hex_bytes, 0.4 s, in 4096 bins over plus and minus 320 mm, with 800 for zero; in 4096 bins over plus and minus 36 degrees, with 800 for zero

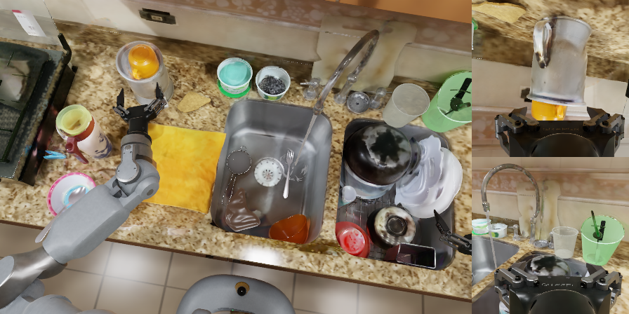R 541 842 172, -19 29 94, 98 -2 21, 102. L -271 852 518, -10 15 98, -98 13 -12, 101. Camera 1265, 0 94 33, 100 0 0

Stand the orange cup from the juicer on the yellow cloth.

8008008008008008000007CA7BF80277F6D68FB009
